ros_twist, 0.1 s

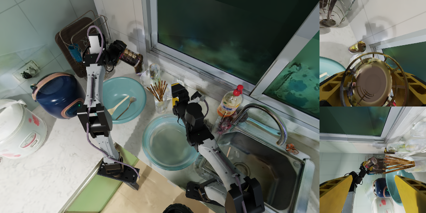R 344 19 320, 82 56 -8, -3 -10 -99, 89. L 522 338 333, 84 -15 -52, 39 -49 78, 60. Camera -118 -31 981, 49 13 -86, 24 -97 -1

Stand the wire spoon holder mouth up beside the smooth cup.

right_twist: {linear: {x: -0.037, y: -0.215, z: -0.162}, angular: {x: -0.53, y: 0.26, z: 0.01}}
right_gripper: {position: 0.090}
left_twist: {linear: {x: 0.076, y: 0.103, z: -0.110}, angular: {x: 0.92, y: 0.30, z: 0.33}}
left_gripper: {position: 0.020}
